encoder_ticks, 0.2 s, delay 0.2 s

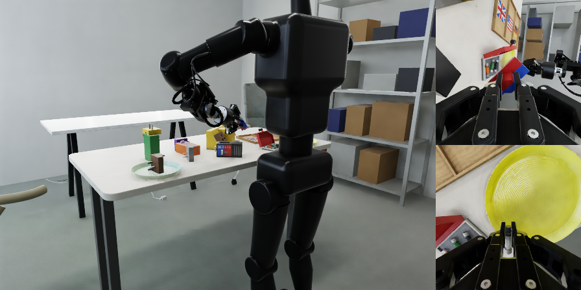R joints 97 -43 -59 91 -3 15 -19, 296 -344 67, 3 4 -100, -52 -85 -5, 12. L joints -43 38 0 -95 37 -10 -16, 292 18 151, 27 -90 -34, 10 -33 94, 19. Camera -728 878 369, 79 -57 -23, -59 -81 0
3152,1560,1372,3084,2019,2222,1837,12,1559,2479,2052,970,2466,1933,1869,19

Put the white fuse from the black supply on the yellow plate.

3044,1601,1389,2992,1972,2234,1867,0,1559,2479,2052,970,2466,1933,1869,0
